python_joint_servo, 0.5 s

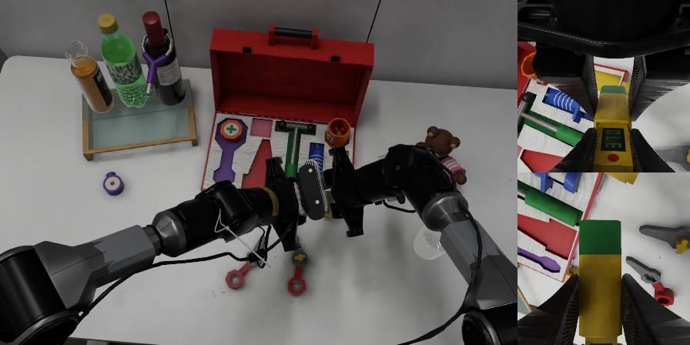R joints 18 104 -72 31 51 68, 350 -97 130, 14 46 -88, -91 -29 -30, 26. L joints -51 105 -74 2 20 29, 329 -65 161, 42 -49 -76, -91 -30 -30, 20. Camera 4 -22 954, 42 4 -91, 10 -99 0
right.servo_j([0.309, 1.822, -1.254, 0.540, 0.890, 1.187])
right.gripper.move(0.026)
left.servo_j([-0.882, 1.837, -1.294, 0.037, 0.356, 0.501])
left.gripper.move(0.020)

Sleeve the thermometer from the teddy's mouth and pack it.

right.servo_j([0.314, 1.823, -1.254, 0.541, 0.897, 1.183])
right.gripper.move(0.000)
left.servo_j([-0.882, 1.840, -1.292, 0.039, 0.351, 0.499])
left.gripper.move(0.030)
